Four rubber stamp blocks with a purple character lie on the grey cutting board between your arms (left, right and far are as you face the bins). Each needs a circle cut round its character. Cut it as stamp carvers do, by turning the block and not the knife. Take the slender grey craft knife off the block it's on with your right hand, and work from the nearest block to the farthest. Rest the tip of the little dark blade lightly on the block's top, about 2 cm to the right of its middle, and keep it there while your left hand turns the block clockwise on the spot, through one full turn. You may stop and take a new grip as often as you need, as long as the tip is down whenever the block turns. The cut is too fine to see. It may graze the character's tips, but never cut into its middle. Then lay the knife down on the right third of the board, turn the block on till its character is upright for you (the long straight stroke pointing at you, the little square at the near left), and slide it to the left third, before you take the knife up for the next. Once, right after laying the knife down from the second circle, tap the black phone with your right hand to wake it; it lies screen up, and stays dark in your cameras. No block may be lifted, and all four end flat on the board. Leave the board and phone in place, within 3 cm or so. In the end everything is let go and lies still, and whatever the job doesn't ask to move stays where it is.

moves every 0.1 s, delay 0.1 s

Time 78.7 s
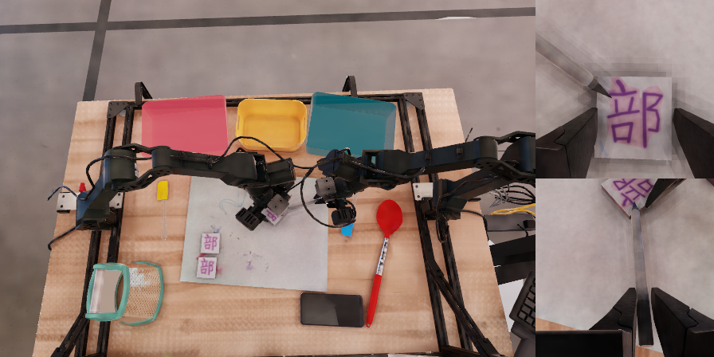C571 R530728314446584490481499598008 L501739308529592475434500425049

L500500500500500500522
L500496501500488500515
L500492500500476500500
L500492500499459500500
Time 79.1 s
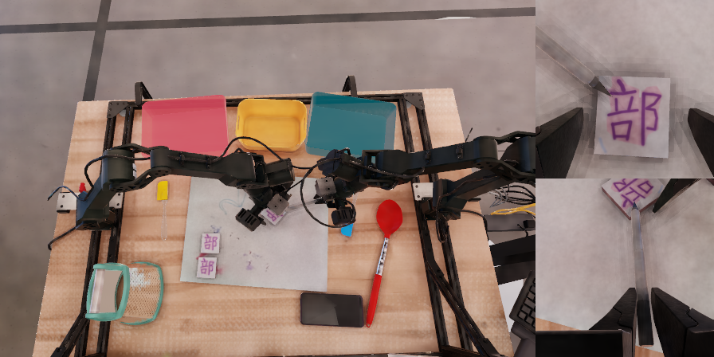C571 R530728314446584490481499598008 L501738309532593480446500416070

L500495501499450499500
L499499501498445499500
L499500501499445500500
L500502501499445500500
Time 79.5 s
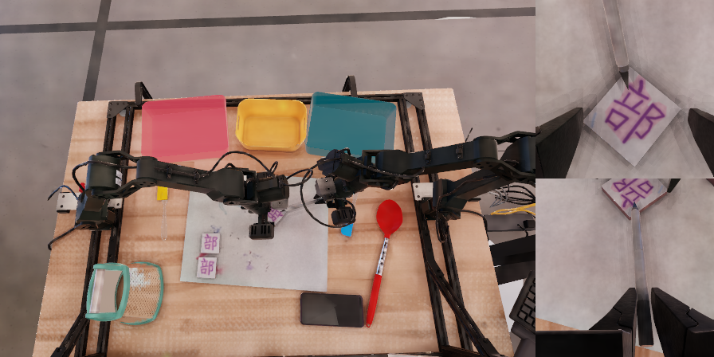C571 R530728314446584490481499598008 L501737309538592506515500401070

R501501500 L500504501499445500500
L500506501499455499500
L500507501499465499500
L500505501500482500491
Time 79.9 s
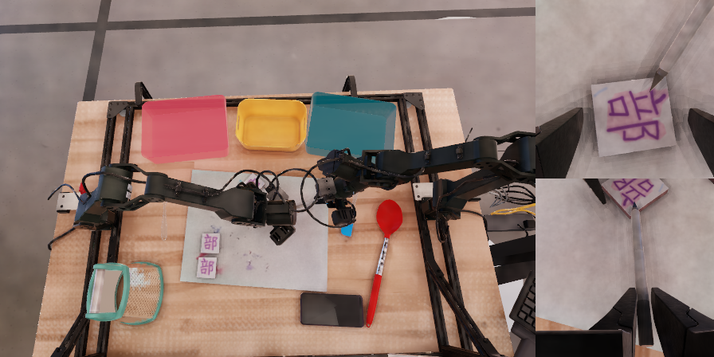C571 R530728314447584490481500598008 L501739309527593527571500430070

L500501501500494500491
L500500500500500500477
L500500500500501500482
L500500500500500500489
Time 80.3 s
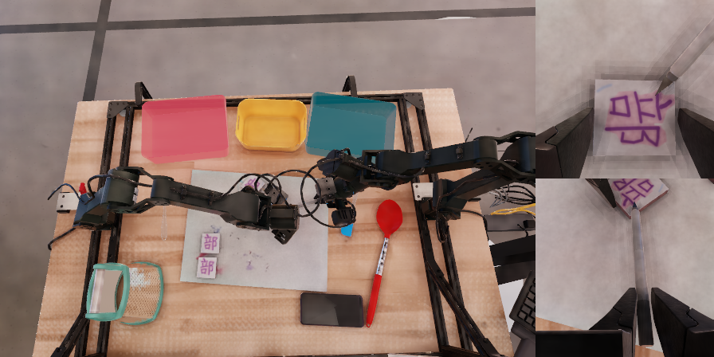C571 R530728314447584490481499598008 L501739309525593529575501434053

L500500500500500500492
L501499500500500500493
L501499500500500500493
R500500500500500499493 L500500500500512500490
